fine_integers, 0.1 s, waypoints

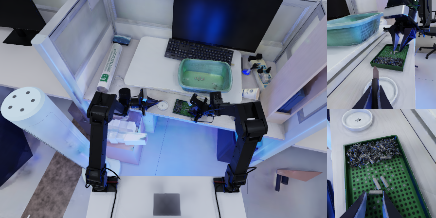R 400 -143 -39, 34 66 -67, 88 -48 -3, 22. L 435 56 -8, 14 -99 -10, -99 -13 -7, 11. Camera -134 29 873, 51 -2 -86, 0 -100 2
40006,-14347,-3916,-21817,-12706,-9510,2217,43514,5617,-792,13561,-12622,13106,1064

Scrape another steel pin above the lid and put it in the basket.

40006,-14147,-4516,-21865,-12705,-9566,2284,43579,5566,-762,13420,-12676,13091,0
